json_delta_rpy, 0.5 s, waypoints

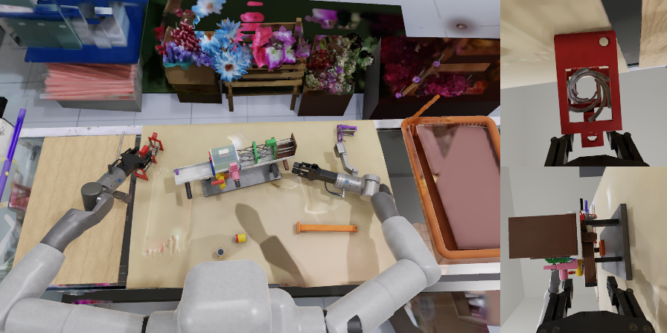R 492 -209 68, 33 95 -1, 0 -1 -100, 43. L 562 319 94, 81 -32 -50, 37 93 1, 42. Camera 41 -40 1125, 40 -1 -92, -3 -100 -1

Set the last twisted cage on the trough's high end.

{"right": {"position": {"x": 0.1, "y": -0.2, "z": 0.0}, "rotation": {"roll": 0.0, "pitch": -0.1, "yaw": 0.0}}, "left": {"position": {"x": 11.1, "y": -3.9, "z": -9.0}, "rotation": {"roll": 0.1, "pitch": 0.1, "yaw": 0.1}}}
